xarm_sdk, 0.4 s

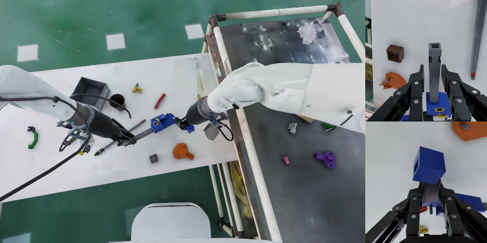R 375 -36 78, 10 30 -95, -75 65 13, 23. L 303 165 86, -6 -39 -92, 85 47 -25, 26. Camera 138 0 809, 32 -6 -95, -2 -100 5
right.set_servo_cartesian([375.0, -36.3, 78.2, 172.3, 16.8, -132.9])
right.set_gripper_position(198)
left.set_servo_cartesian([303.1, 164.8, 85.9, -164.6, 17.3, 123.8])
left.set_gripper_position(228)

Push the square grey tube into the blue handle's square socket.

right.set_servo_cartesian([378.1, -41.2, 77.0, 172.8, 16.7, -133.0])
right.set_gripper_position(0)
left.set_servo_cartesian([300.8, 172.4, 83.8, -164.7, 16.6, 124.0])
left.set_gripper_position(239)
